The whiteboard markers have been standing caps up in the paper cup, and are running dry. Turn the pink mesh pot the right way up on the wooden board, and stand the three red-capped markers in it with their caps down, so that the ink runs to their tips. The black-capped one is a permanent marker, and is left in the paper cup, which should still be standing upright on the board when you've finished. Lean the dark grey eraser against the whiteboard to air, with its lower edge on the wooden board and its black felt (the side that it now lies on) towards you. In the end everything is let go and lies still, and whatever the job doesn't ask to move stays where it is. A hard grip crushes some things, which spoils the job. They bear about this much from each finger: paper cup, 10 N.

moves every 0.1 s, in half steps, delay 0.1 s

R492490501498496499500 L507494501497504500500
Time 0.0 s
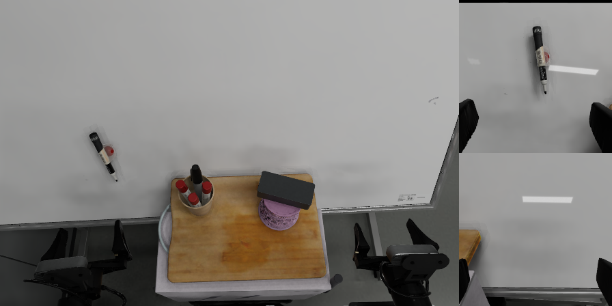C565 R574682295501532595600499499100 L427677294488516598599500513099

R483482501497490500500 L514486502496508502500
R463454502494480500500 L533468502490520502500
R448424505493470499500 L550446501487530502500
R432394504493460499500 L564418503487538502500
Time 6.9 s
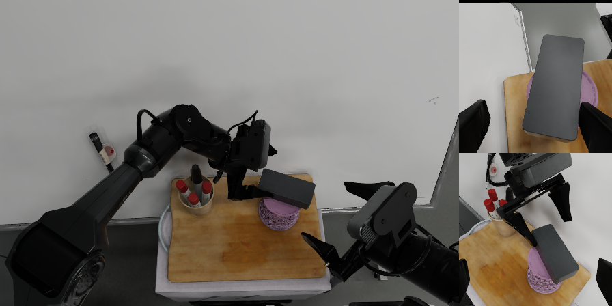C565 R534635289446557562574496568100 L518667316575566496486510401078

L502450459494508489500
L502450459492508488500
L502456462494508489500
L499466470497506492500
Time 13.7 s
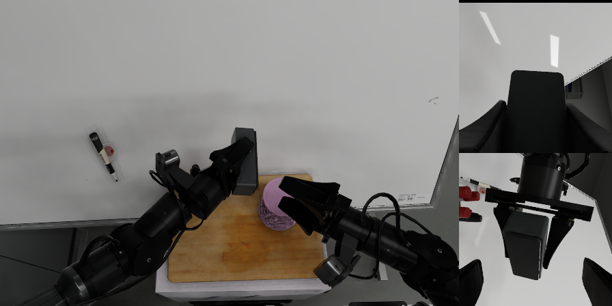C565 R517634296412498548501400498077 L503638317560514578516401506045

L507474501515500471500
L509472502519502485500
L510472501521502492500
L511472499523502499500
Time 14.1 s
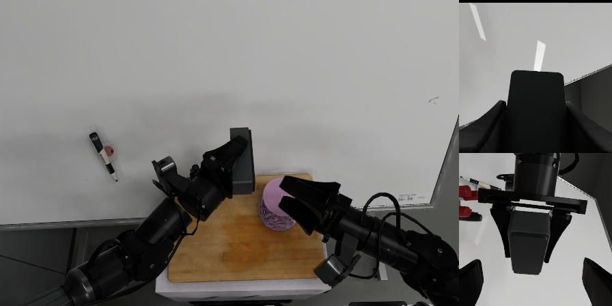C565 R517634296412498548501400498077 L502638317559509580499401512045

L511472499526502501490
L511474502524502503490
L509474502524502503504
L508474499523502501500
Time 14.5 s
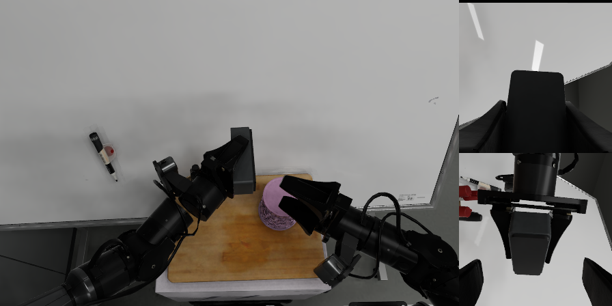C565 R518634296412498548501400499077 L503638317560508580499401511045

L506474500520502502500
L503478500514502499490
L501486498508500499490
L500492500504500498504
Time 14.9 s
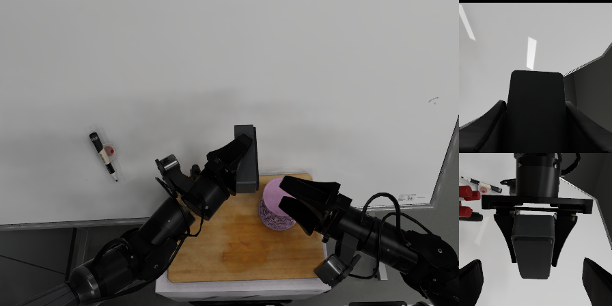C565 R518634296412499548501400499077 L504635317561502579500400502045

L499496502
L499500502500500500490
hold
L500500500500500500504
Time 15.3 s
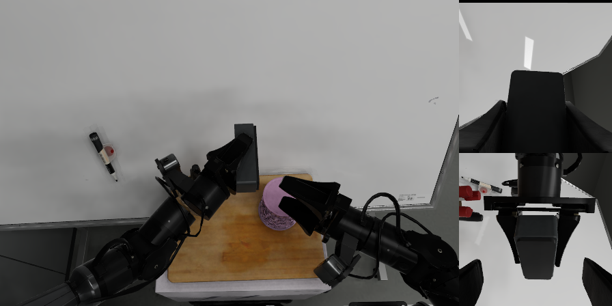C565 R518634296412499548501400499077 L504634317561500579500400501045

hold
L499500502498500499490
R490498505
R481494510502500501500 L500500500498500499504
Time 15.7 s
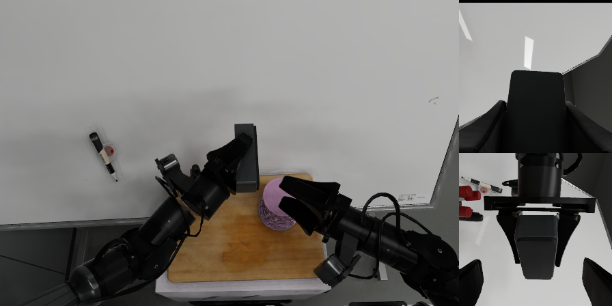C565 R517634296412499548501400499077 L504634317561500579499400501045

R462492519504500501500
R448488535506502502500
R442488539506504502500 L500502500499500502490
R440488538504504501500
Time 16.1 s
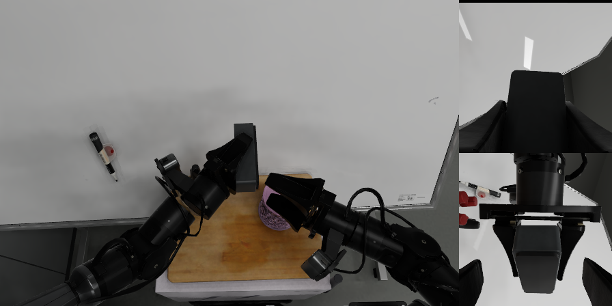C565 R511635299411498546501400499077 L504634317561500579499400501045

R450488530506504500500 L500502500499500502504
R460484521507502501500
R474480509509500502500 L500500500500500500490
R482478503509498502500
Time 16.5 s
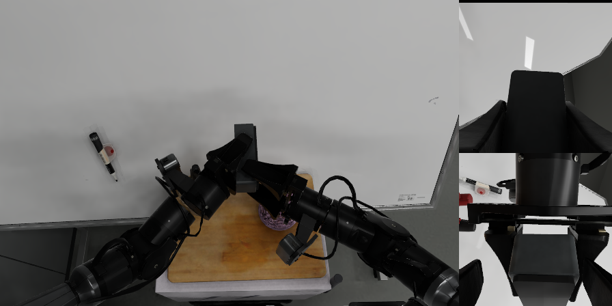C565 R504637304413501549499400501077 L504635317561501579499400502045

R488476495509496502500 L499498502500500500504
R491476492510494504500
R492476491509494505500
R492476491509494505500 L500496500501500498490
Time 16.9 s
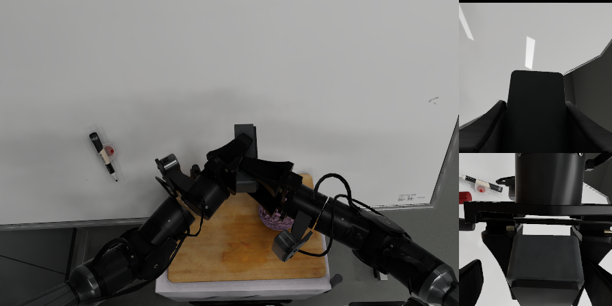C565 R503637306413501550499400501077 L504635317561501579500400502045

R492472488510494504462
R494474489509494505462 L500498500503500500504
R495482490507496504476
R498494490504498501493 L500496500
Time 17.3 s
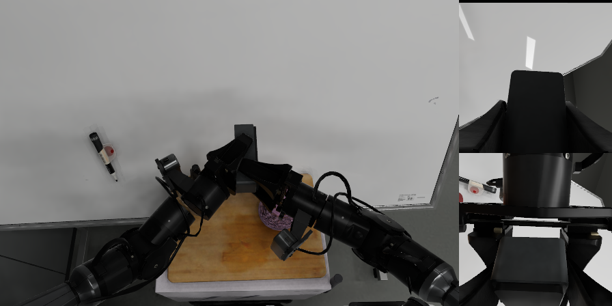C565 R502635306413499549501400499046 L504635317561501579500400502045

R498496493503498500494
R500498494502498501494
R500498494500498500504 L495500493
R501498496 L491500486
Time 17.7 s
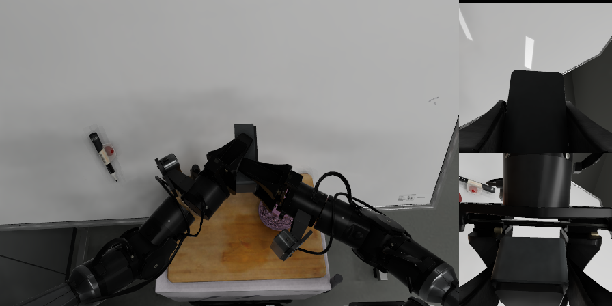C565 R502634306413498549501400498045 L504635317561501579500400501045

R511500499496504502500 L481502473500500506528
R522504506490510502500 L472504462501498508528
R539512516478522504500 L478510465506500521518
R554520529468530506500 L488520471506504532500
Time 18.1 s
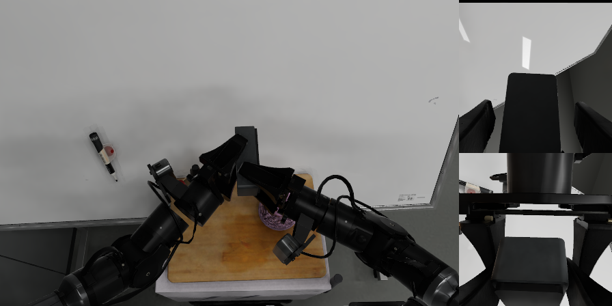C565 R503633304413497549502400497045 L501632314560499580501400498070

R565526536461538508500 L504526480510506543500
R569528539458540508500 L513530485510508549500
R569530539457540510500 L518528492513510552528
R568530538455540511500 L519524493515512550528
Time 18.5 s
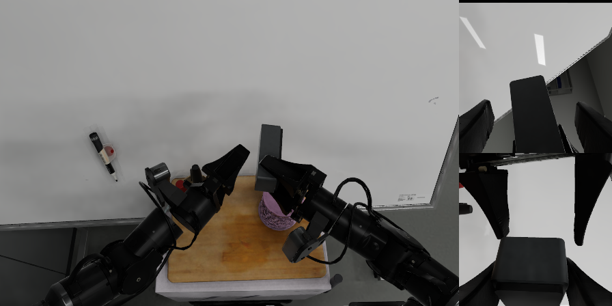C565 R512635307422502563508401513045 L501635311562506578522403490077

R566530537454538513500 L518526492515512550516
R565530536454538513500 L519530493516514551500
R560528534457538513500 L519534493516516551500
R557524535460536513500 L518538495512516550500
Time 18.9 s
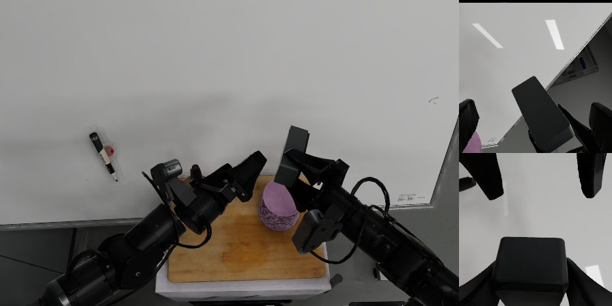C565 R522639311435513575520407533045 L504636310565513575544413477098

R553520533461536514500 L520544496512518550500
R552518532460536515500 L519548493512520553500
R550518531460536515500 L519550493510520549500
R549516529461536514500 L519550490512522550500
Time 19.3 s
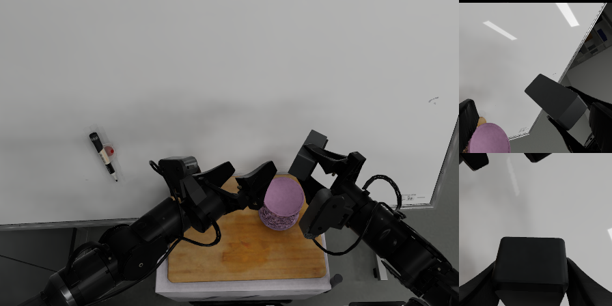C565 R530642315448524582534418546045 L506640309567523570561428465098

R547518528461536514500 L519552490512524550500
R544520528461536514500 L516552490510526549500
R543524530460536513500 L516554490509526548500
R540526530460534513500 L515554489509528548500
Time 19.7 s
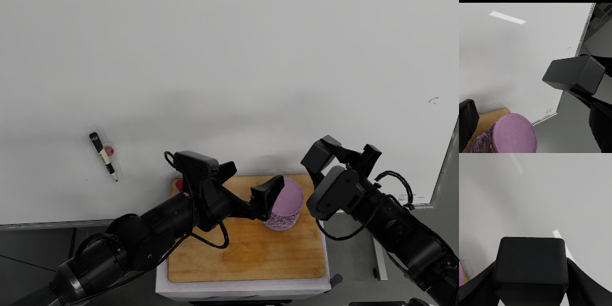C565 R536644317460536584551432553045 L509646309568534564571449451098

R539526529460534513500 L516556488507530543500
R537526527460534513500 L516556485506532542500
R536526526460536513500 L516558482503534540500
R536526526461536511500 L517558480501534538500
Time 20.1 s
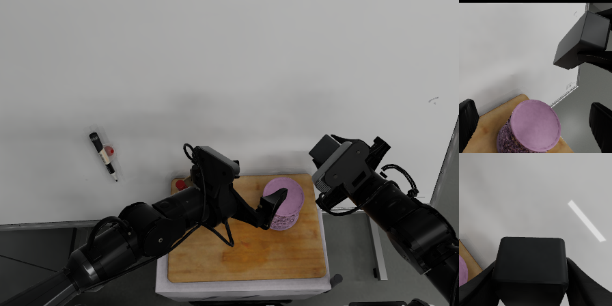C565 R541646320470550581566450555045 L511652309568546557572472436098

R534526525461536511500 L517558478501536538500
R534524522461536511500 L517558475500538537500
R533524521458534511500 L515560474498540536500
R531524519462532510500 L511558472497538534500
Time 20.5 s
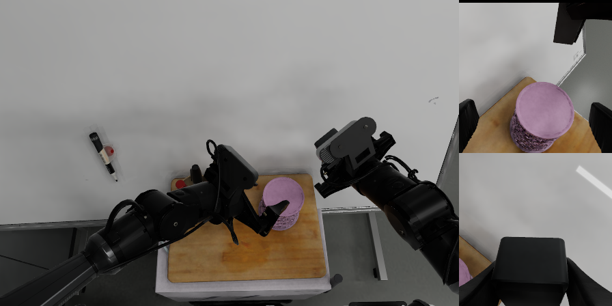C565 R544649323479563575580467551045 L514660308567557547563489423098

R525522514471524506500 L509546471494530524500
R525522511472524505500 L508538470491526519500
R525520511472522505500 L507532471491524516500
R525518508473522503500 L504530471491522516500
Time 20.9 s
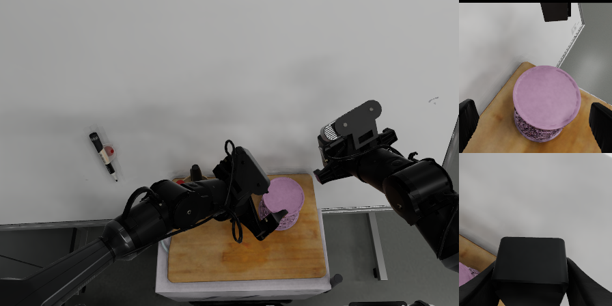C565 R546651326483572567588481544045 L515666308566565539552499414098

R522516506477518501500 L502524470489518512500
R522518506475520502500 L501520472488514508500
R523520507470522503500 L499518470489512506500
R523520504472520505500 L499514470489510506500
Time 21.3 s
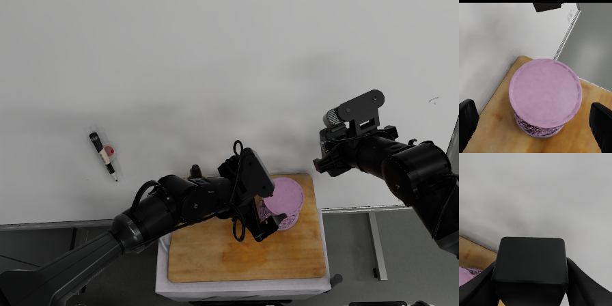C565 R547652327485578560592489537045 L516669307564568535545503411098

R523520501473520503500 L499510470489508504500
R521518500475518502500 L499508470487506502500
R521516497480514498500 L498508472487506502500
R519514493486508498500 L498508472487506502500
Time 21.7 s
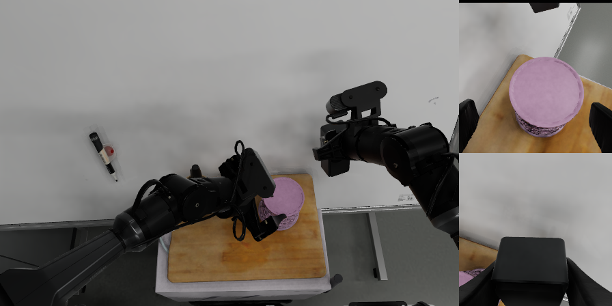C565 R547653329486583553595497530045 L516670308564568535544504411098

R518512492490506496500 L498508472487506502500
R518510492491504495500 L498506475489506501500
R518510492492504493500 L500504482492502501500
R518510492492504493500 L499500489
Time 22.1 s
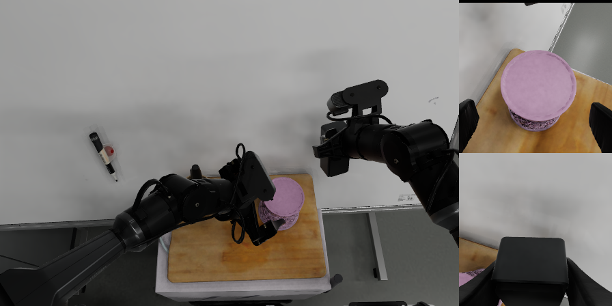C565 R547653329486584552596499528045 L516671305564571530542501409098

R515508492492502493490 L500500494
R512506495494502495490
R508504499498500496504
R504502501
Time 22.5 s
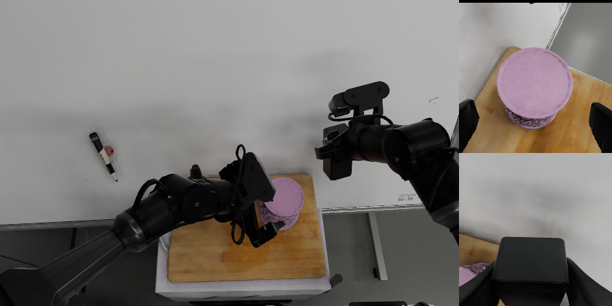C565 R549654328488586549596498527045 L516671304564571529542500409098

hold
R500500500500500500490
hold
R500500500500500500504
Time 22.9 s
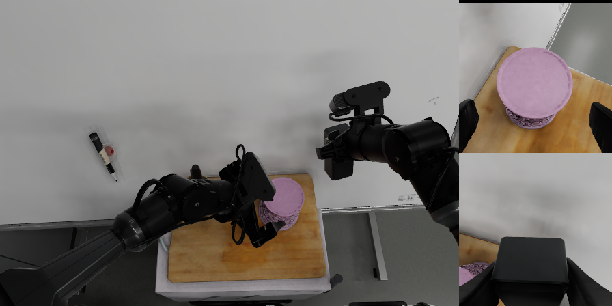C565 R549654328488586549596498527045 L516671304564571529543499409098

L507506504
R500500500500500500490 L515514508
L531530514
R500500500500500500504 L544544523
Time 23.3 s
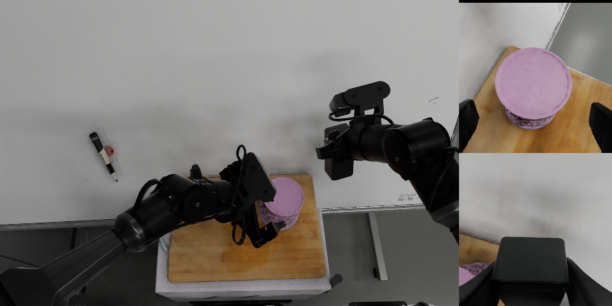C565 R549654328488586549596498527045 L517672304564571529542499409098

L548548527
R500500500500500500490 L547544528
L536532523
R500500500500500500504 L529522518
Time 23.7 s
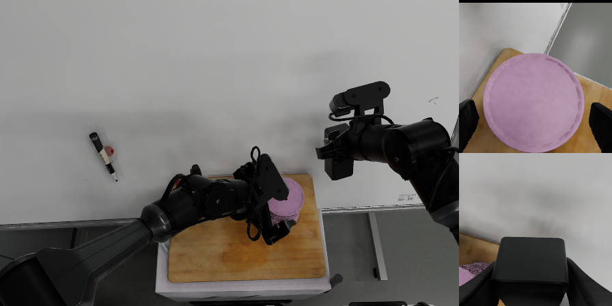C565 R549654328488586549596498527045 L523679307563572528542499409098

L518512513
R500500500500500500490 L513504509
L508500507
R500500500500500500504 L506498505
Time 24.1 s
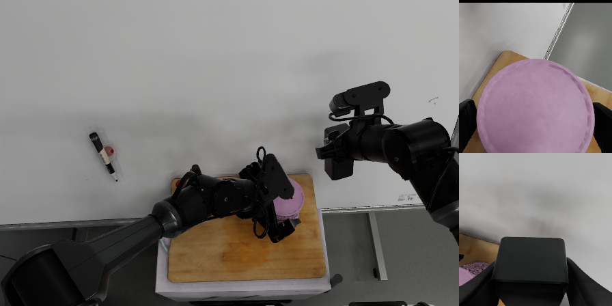C565 R549654328488586549596498527045 L525682308563572528542499409098

L506498505
R500500500500500500490 L506498505
R499502502 L505498504503500497476
R499504502498502499504 L502500501501500498476
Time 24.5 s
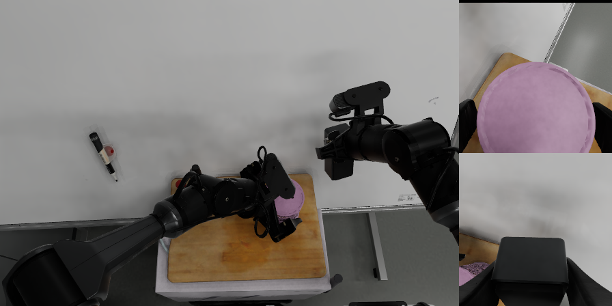C565 R549654328488586549596498527045 L526682309564571529542499409093

R491522511493506499500 L498488499501500498487
R480540520486510501490 L494476495500500500490
R465556522482516500490 L487460491500496497490
R453564523480520498504 L481444488501492496490
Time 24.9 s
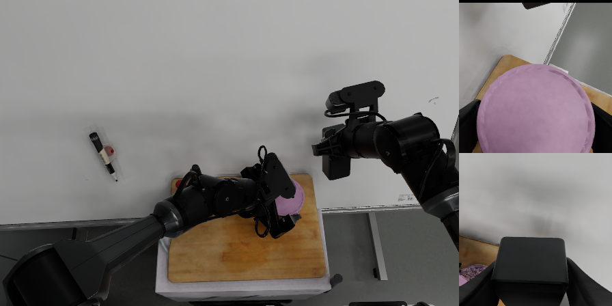C565 R548659330491589545597498523045 L526681309564571529543499410085

R452562522483520498500 L477436487502490494490
R449560516486522498490 L470440489501484490490
R444558512489520498490 L461446490501478487490
R447550509493520499504 L458456493501476487490
